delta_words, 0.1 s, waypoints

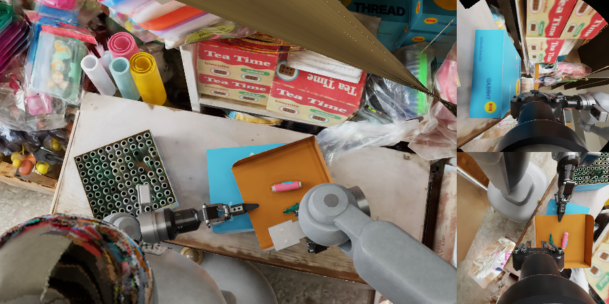R 157 1174 107, 0 100 1, -32 -1 95, 34. L 55 1203 166, 98 1 21, 1 -100 0, 2. Camera 1334, 0 97 23, 100 0 0

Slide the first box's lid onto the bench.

R left 1 down 3 near 2 tipaway 0 close 4 L right 0 tipaway 0 close 2
